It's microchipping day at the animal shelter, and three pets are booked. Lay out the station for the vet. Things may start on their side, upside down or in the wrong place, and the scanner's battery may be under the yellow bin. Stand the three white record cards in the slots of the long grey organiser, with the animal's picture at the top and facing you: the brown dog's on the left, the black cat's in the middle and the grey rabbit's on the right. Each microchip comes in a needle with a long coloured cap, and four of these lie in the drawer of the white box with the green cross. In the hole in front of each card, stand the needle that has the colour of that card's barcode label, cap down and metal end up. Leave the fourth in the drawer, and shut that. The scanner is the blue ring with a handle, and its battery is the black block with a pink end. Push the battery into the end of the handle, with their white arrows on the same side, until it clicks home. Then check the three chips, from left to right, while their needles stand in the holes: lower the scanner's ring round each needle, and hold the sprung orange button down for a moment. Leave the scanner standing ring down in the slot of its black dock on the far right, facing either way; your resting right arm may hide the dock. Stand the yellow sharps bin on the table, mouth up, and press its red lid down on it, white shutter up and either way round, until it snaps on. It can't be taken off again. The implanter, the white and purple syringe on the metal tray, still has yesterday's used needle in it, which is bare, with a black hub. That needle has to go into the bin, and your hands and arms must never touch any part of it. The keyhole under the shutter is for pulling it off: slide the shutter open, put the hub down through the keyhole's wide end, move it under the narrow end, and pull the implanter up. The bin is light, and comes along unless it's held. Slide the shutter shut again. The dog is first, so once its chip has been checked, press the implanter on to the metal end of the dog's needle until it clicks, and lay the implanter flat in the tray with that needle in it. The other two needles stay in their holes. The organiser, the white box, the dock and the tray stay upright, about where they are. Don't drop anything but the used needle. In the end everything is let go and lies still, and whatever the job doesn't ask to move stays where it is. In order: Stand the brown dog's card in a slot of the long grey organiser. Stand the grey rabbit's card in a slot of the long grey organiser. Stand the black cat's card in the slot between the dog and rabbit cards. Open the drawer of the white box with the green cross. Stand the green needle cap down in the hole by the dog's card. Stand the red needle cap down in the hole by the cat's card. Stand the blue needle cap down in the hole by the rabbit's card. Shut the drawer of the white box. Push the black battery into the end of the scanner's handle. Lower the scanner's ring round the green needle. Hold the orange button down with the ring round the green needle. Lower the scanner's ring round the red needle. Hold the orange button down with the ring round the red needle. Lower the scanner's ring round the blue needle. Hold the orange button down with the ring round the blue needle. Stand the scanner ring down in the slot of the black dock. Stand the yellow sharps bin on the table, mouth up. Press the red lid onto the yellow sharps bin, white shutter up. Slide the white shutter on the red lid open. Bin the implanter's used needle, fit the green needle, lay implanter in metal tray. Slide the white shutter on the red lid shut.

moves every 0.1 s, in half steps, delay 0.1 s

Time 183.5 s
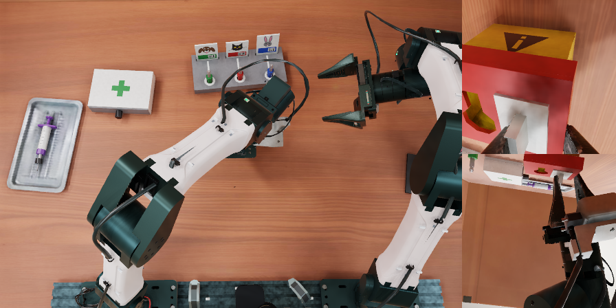C572 R542681337406533498506511401090 L497708327481594529503530405031

hold
hold
L503498503501500498507
L503498503
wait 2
R493506496517494499505 L502498501500500500519
R484510491534486500505 L502498501500500500519
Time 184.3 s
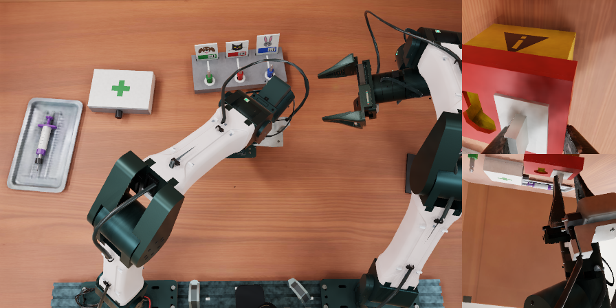C572 R542681337406533498506512401092 L497708327481594529503530405039

R478516489562474500500 L503474505503500497511
R473518485584466500500 L505448507
R466518484604460501500 L493442505504496495500
R465516483612456501500 L483444504504494495500
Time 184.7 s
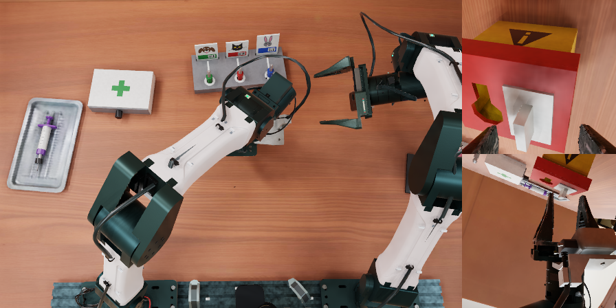C572 R540686338406534498518544412094 L498705327481594529503530405050

R465508483617454502500 L446456502500482494500
R466502484621454503500 L418458504501470490500
R467500483624454502500 L379460507502454486500
R467500483624454502500 L349468498499444486500
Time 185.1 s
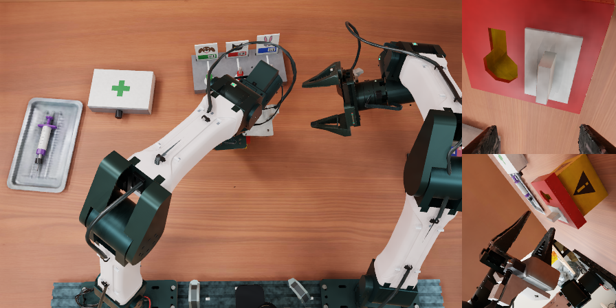C572 R537690337406535497531579446094 L488702329478594525513528405050

R467500483624454502500 L332482489493438486500
R467500483622452504500 L330488484492436485500
R467502483622452504500 L334494483490436484500
R467502483624452505500 L338498484491436482500
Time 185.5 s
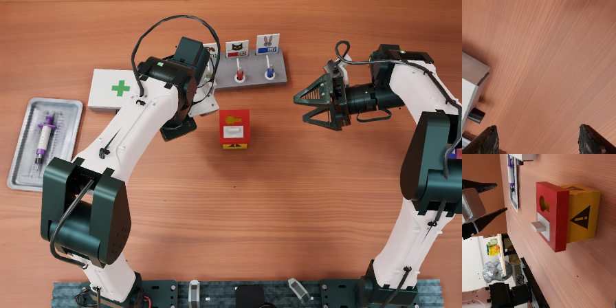C572 R532694337406535497535593513094 L456699331476596511551522417050

R466504482624452505500 L340502485494438482500
R467502483624452505500 L344504489497438482500
R467500483625452507500 L346510496497440482500
R469498481625452507500 L348518503498440480500
